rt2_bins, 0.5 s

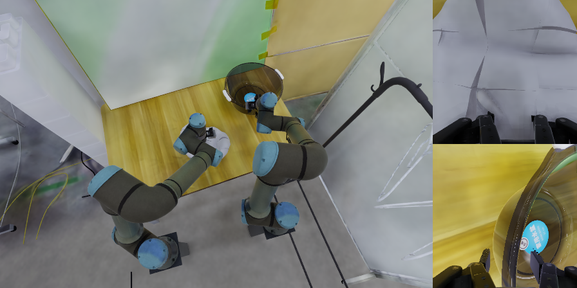R 634 -390 134, 47 -9 -88, 86 -17 47, 55. L 486 -10 80, 0 0 -100, -100 7 0, 40. Camera -48 39 1250, 41 -11 -90, -26 -97 0

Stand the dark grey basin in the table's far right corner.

0 128 128 128 128 128 128 94 128 128 127 128 128 128 56
